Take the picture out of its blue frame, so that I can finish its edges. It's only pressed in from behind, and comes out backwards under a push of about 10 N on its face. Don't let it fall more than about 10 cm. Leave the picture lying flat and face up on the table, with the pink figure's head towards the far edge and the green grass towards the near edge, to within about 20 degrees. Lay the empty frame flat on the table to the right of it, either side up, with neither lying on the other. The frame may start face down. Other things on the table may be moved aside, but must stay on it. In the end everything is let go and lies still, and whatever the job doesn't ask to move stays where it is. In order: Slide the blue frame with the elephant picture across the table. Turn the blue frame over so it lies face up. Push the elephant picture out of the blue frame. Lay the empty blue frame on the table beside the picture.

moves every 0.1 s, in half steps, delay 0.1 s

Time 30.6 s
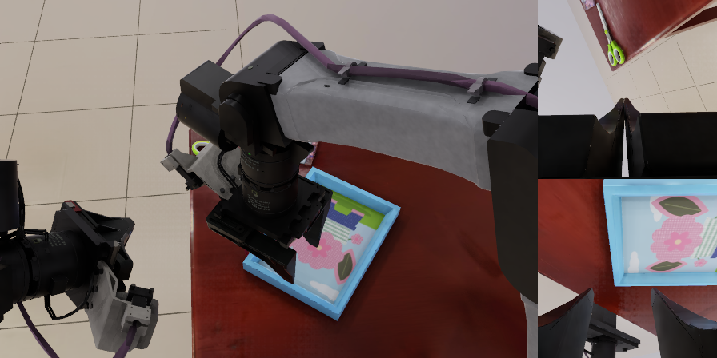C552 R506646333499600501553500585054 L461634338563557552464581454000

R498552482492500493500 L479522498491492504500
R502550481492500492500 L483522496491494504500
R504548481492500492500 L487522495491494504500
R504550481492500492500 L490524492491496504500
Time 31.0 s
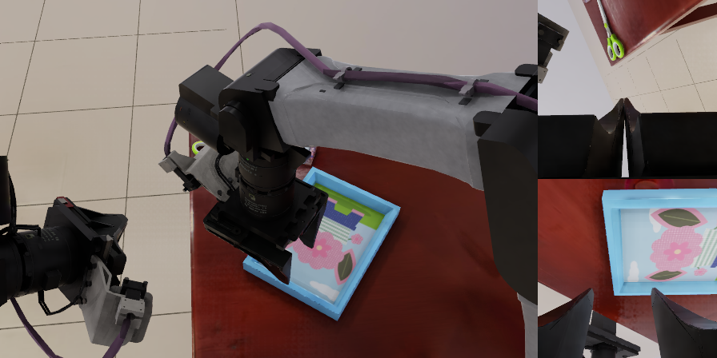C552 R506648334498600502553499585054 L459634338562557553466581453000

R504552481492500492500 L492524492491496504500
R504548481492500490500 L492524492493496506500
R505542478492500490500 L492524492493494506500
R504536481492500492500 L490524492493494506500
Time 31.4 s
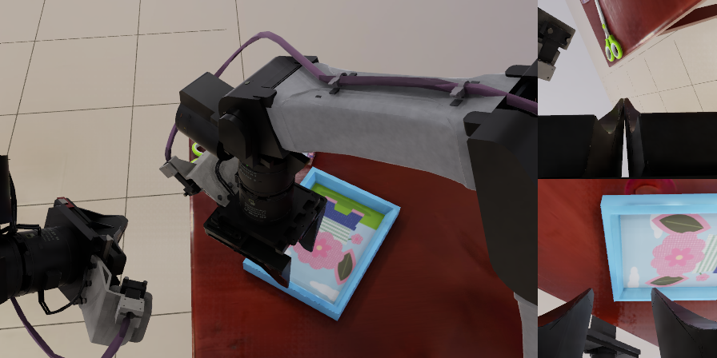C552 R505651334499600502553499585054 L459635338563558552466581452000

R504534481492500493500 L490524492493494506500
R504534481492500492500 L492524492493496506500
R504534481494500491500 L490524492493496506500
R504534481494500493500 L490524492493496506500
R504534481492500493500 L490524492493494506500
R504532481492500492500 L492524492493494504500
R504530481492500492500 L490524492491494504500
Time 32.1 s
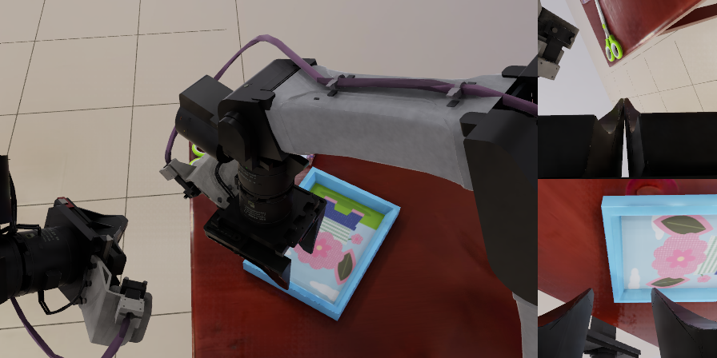C552 R505651334499600501553499585054 L459635338563558552465581452000

R504530483494500493500 L490524492493494506500
R504530483494500493500 L490524492493494506500
R504530481492500492500 L492524492493494506500
R504530481492500492500 L492524492493494506500
R504530481492500493500 L490524492493494506500
R504530481494500493500 L490524492493494506500
R504530483494500491500 L490524492493494506500
R504530483494500491500 L490524492493494506500
R504530481492500493500 L490524492493494506500
R502530481492500493500 L492524492493494506500
R504530481492500493500 L490524492493494506500
R504530483494500493500 L492524492493496504500
R504530483494500491500 L492524492493496504500
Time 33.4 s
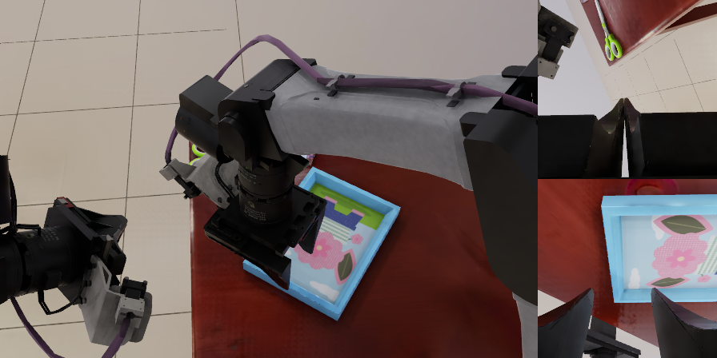C552 R506651334499600501553499585054 L459635339562558553465581452000

R504530483494500491500 L492524492493496504500
R504530481492500493500 L494524491493496504500
R502536481492500493500 L492524492493496504500
R502542479492500493500 L492524492493496504500
R504542481492500492500 L492524492493496504500
R503546479492498492500 L492524492493496504500
R503550477492498492500 L492524492493496504500
R503548477492498492500 L494524491493496504500
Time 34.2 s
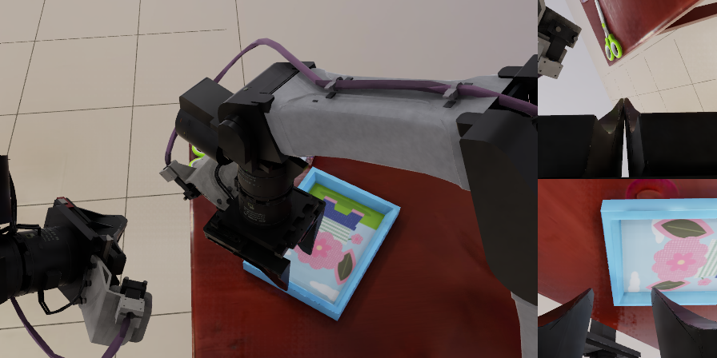C552 R505653334498600502553499585054 L459635339562558553465581452000

R505548476492498492500 L494522491493496504500
R506550480492500492500 L496520493492498502500
R505548478492500492500 L498518492494498501500
R507550478492500492500 L498516492494498501500
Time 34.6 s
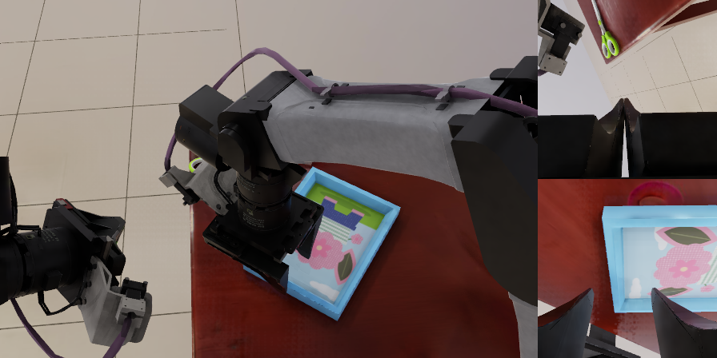C552 R505655334498600502553499585054 L458636339561559553465580451000

R507550478492500492500 L498514492
R507548478492500492500 L500514492
R507550478492500492500 L500514492
R507552478492500492500 L500514492
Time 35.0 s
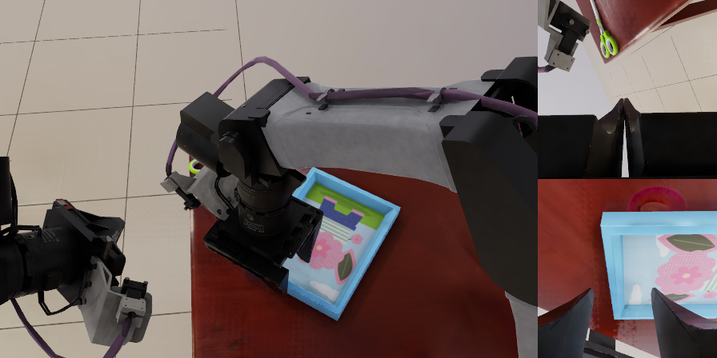C552 R505657334498600502553499585054 L458636339560560553465579451000

R507550478492500490500 L500514492
R509550477492500490500 L500514492
R507550478492500492500 L500512492
R507548478492500492500 L503512493
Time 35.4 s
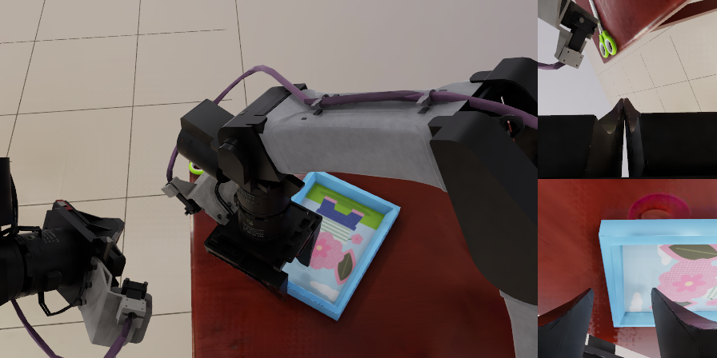C552 R505660334499600502553499585054 L458636338560560553465579450000

R509550477492500492500 L501510494
R509552477492500492500 L501510494
R509550475492500492500 L501510494
R509550475492500492500 L503510493
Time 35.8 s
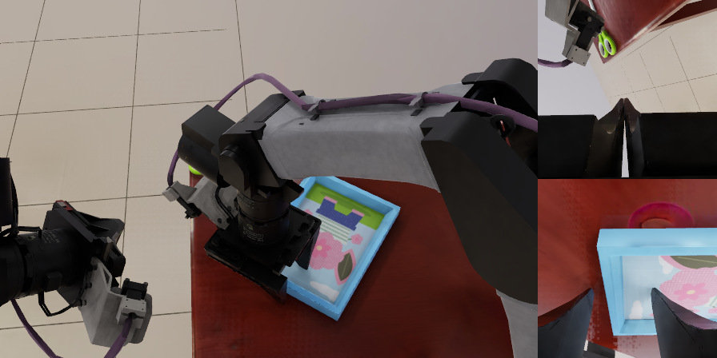C552 R505662334498600502553499585054 L458636338560560553464579450000

R500500500500500500500 L503510493
L501510494
L501510494
R497500497 L503510493
R497500497500500500460 L503510493
R497500497500500500460 L503510493
R497502497500498500464 L501510494
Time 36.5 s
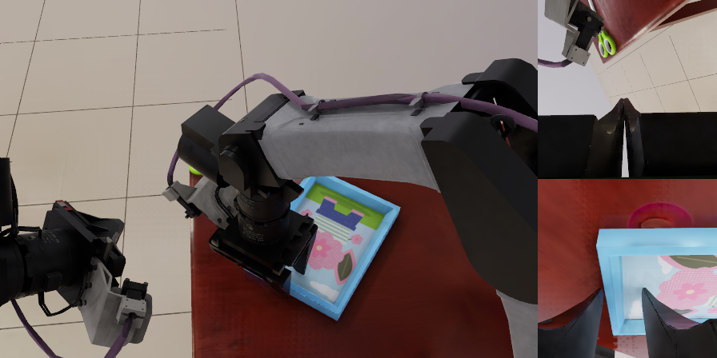C552 R505662334498600502553499585026 L458636338560560553464579450000

R495502497500498500485 L501510494
R497502497500500500487 L503510493
R497502497500500500487 L503510493
R497502497500500500487 L503510493
R497502497 L501510494
R497502497 L501510494
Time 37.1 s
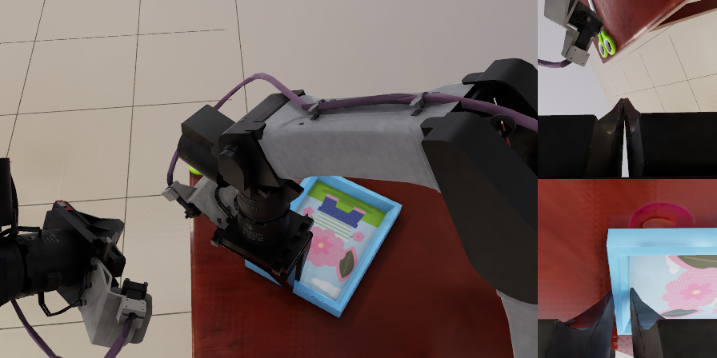C552 R505662334498600502553500585014 L458637338560560553464579450000

L501506496
L501506496
R498490498 L501506496
R500478500 L501506496
R498462509498516500490 L501506496
R496448517500532502490 L501506496
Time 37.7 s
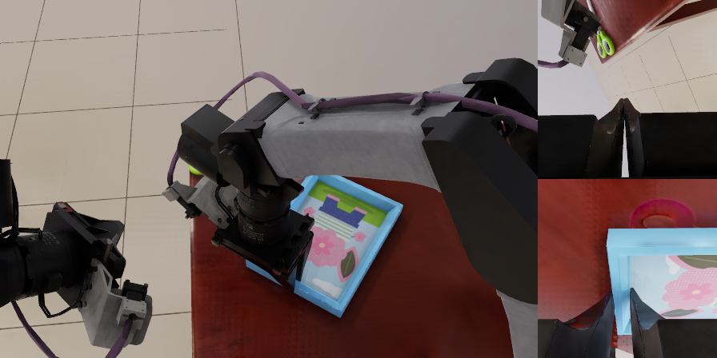C552 R505661333499600501553500585014 L458637338560561553464579450000

R491448535500564502490 L501506496
R498456548498592500490 L500504498
R505472558496614499490 L516502498498504500500
R511494559493626495490 L533502499498508502500
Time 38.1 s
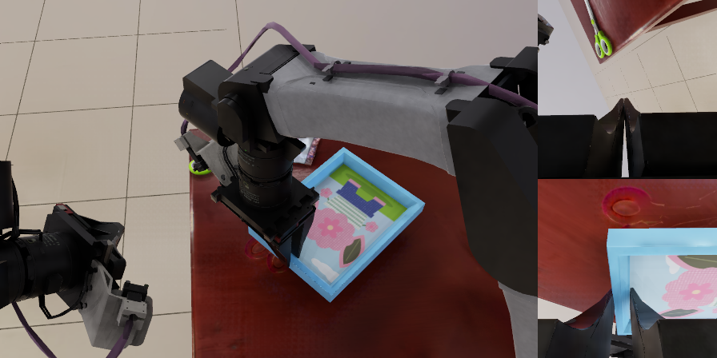C552 R504650339498600502575500566014 L458637338560561552465578449000

R518510555491632496490 L570502501499518506500
R521514557493634497490 L595500505500522508500
R528514559496636499490 L616498507501526512500
R533514558494636499490 L624490515503526514500
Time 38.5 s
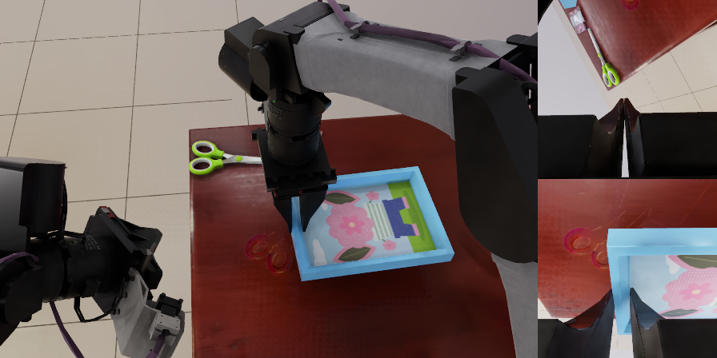C552 R508649348499600501600500507013 L471639336564564543455576454000

R541514556494638499490 L628482523507524513500
R545514556494638499490 L631476526509524512500
R552516550496636501490 L632478524508526510500
R561516542498636502490 L635480525508526510500
